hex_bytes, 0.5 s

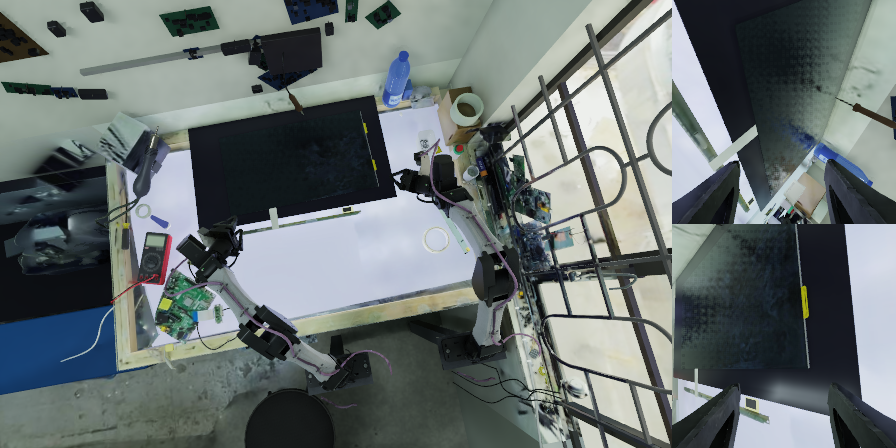R 209 1152 379, -66 63 41, 71 69 9, 51. L -310 1147 219, 24 59 77, -15 -76 63, 49. Camera 1252, 0 98 19, 100 0 0

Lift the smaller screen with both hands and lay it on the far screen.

done
